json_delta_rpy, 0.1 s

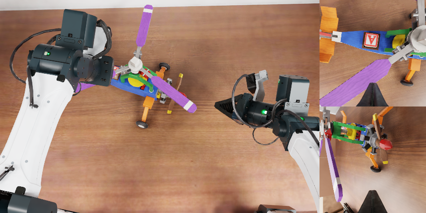R 301 -140 173, 42 76 -49, 0 -54 -84, 0. L 378 164 242, 42 -9 -90, -22 -98 -1, 0. Camera 24 20 904, 36 0 -93, -3 -100 -1

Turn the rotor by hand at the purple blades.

{"left": {"position": {"x": 2.1, "y": 1.3, "z": -1.5}, "rotation": {"roll": -0.1, "pitch": -0.2, "yaw": 0.2}}}
